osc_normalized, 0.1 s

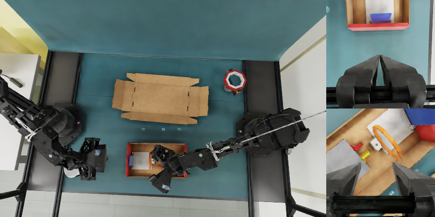R -147 -17 99, 0 40 -92, 53 78 34, 49. L -154 206 157, 0 -47 -88, -100 -2 0, 0. Camera -151 -23 1026, 24 1 -97, 5 -100 0

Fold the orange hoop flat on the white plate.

[0.000, 0.000, 0.000, 0.005, -0.084, 0.179, -0.57, 0.000, -0.035, -0.070, 0.023, -0.009, 0.003, 1.00]
